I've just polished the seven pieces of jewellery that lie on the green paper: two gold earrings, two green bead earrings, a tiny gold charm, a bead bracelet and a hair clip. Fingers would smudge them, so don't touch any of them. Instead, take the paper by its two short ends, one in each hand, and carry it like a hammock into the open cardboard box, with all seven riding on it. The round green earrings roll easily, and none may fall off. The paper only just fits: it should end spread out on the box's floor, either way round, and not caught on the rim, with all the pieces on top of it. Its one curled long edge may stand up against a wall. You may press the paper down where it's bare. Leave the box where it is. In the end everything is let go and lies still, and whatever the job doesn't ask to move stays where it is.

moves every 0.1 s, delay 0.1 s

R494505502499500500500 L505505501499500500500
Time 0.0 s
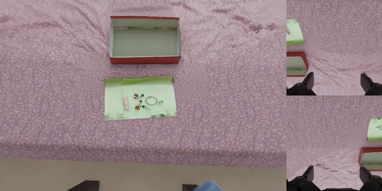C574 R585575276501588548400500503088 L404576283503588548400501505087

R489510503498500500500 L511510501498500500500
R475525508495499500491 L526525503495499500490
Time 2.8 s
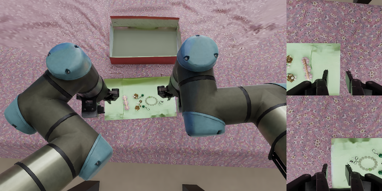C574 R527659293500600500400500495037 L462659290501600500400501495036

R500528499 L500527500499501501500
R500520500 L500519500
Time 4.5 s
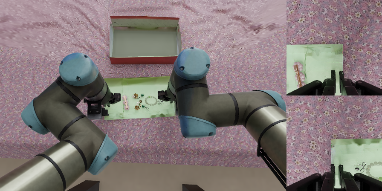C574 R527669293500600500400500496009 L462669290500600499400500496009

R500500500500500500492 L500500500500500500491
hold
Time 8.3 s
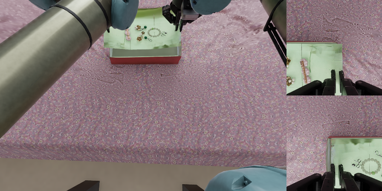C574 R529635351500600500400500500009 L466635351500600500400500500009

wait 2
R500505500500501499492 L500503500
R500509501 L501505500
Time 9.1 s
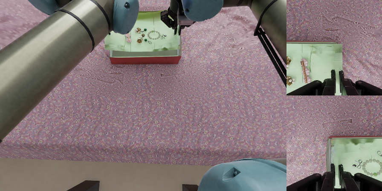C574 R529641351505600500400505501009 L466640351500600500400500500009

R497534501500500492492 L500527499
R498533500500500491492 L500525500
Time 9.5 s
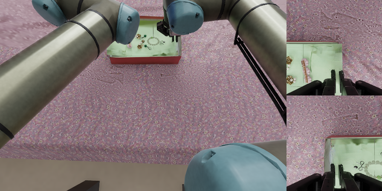C574 R529653351515599500401515500009 L466649351500600500400500500009

R497526499500500493492 L500512499
R498524499500500494492 L501509499
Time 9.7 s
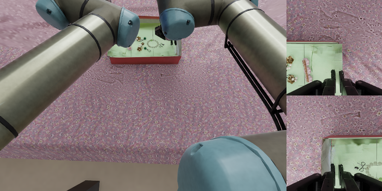C574 R529658351520598500402520500009 L466651351500600500400500500009

R497520498500500497492 L502506499
R498517498 L502504498
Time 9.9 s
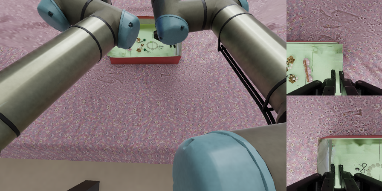C574 R528663351523597499403523500009 L466653351500600500400500500009

R498513498 L502503498
R498510499 L502502499
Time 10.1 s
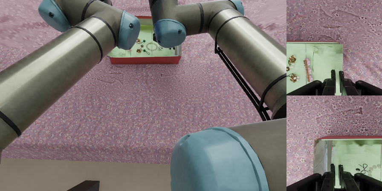C574 R528665351524597499403524500009 L466653351500600500400500500009

R498505500 L502501499
R499502500 L502501499
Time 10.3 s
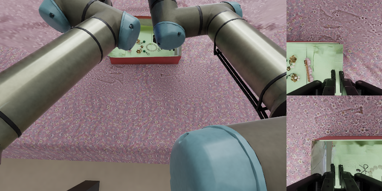C574 R528667350524597499403524500009 L466653351500600500400500500009

hold
hold
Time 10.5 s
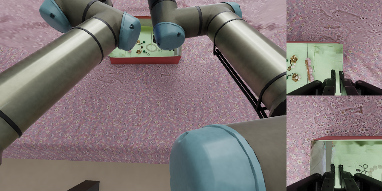C574 R528667350524597499403524500009 L466654351500600500400500500009

hold
hold
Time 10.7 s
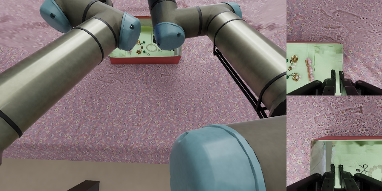C574 R528667350524597499403524500009 L467654351500600500400500500009

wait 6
R500500500 L502499500
R500501500 L504499500
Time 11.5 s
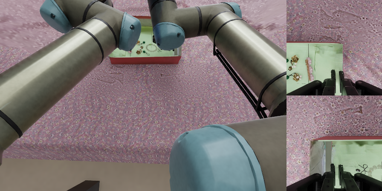C574 R528667350524597500403524500009 L467654351500600500400500500009

R498501500500500500514 L504500500
R497500500500500500513 L503500501
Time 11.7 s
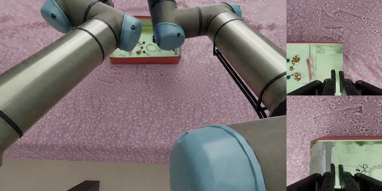C574 R528667350524597500403524500009 L467654351500600500400500500009

R497497500500500500513 L502500501
R498494500 L502500501
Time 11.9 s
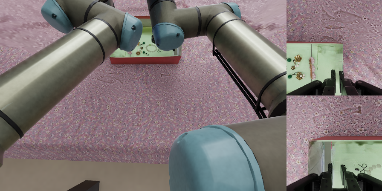C574 R527667350524597500403524500020 L468654351500600500400500500009

R497483500500500502500
R495473500501500504500 L501501500
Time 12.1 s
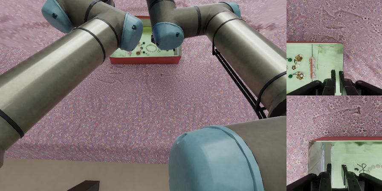C574 R527667350524597499403524500022 L468653351500600500400500500009

R497464501501500507500
R501463501500500509500 L501501500
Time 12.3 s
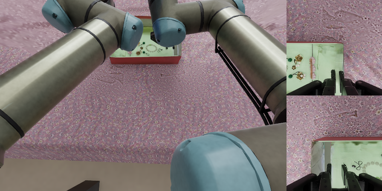C574 R526662350521598500402521501022 L468653351500600500400500500009

R509470501500500511516
R514479501500500511515
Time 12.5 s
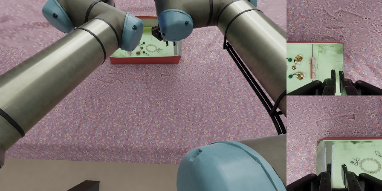C574 R526655350515599500401515501022 L468654351500600500400500500009

R517495500501500510521 L501500500
R515504501500500509509
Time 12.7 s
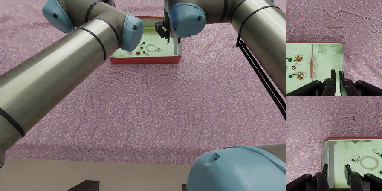C574 R529652350508600500400508501036 L468654351500600500400500500009

R509517500500500507506
R503523501500500505500 L501500500
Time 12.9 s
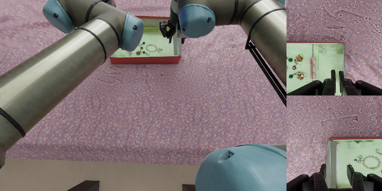C574 R531654350503600500400503501044 L468654351500600500400500500009

R496524499 L502500500
R493518500 L503500500
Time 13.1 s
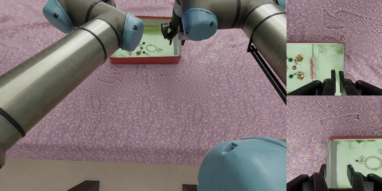C574 R531658350500600500400500501044 L469654351500600500400500500009

R494509500 L504500500
R497506500 L506501500
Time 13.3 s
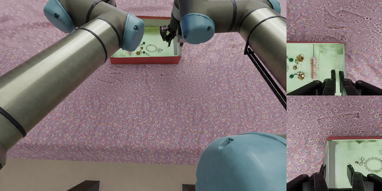C574 R530660350500600500400500501044 L469654351500600500400500500009

R500502500 L506503500
L506504500
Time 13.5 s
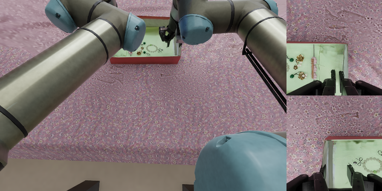C574 R530661350500600500400500501044 L470654351500600500400500500009

L505505500
L504506500
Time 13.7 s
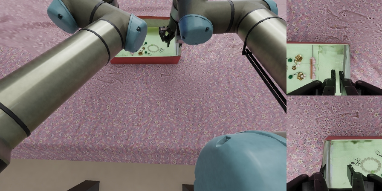C574 R530661350500600500400500501044 L471655351500600500400500500009

L502504500
L501502500
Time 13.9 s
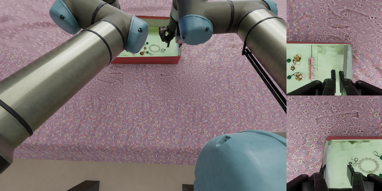C574 R530661350500600500400500501044 L472655351500600500400500500009

hold
hold
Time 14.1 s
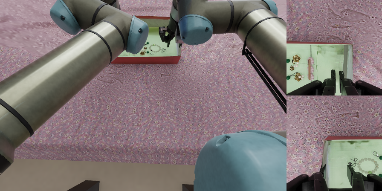C574 R530661350500600500400500501044 L472656351500600500400500500009

R501499500 L500500500500501500514
R502498500 L500500500500501500513
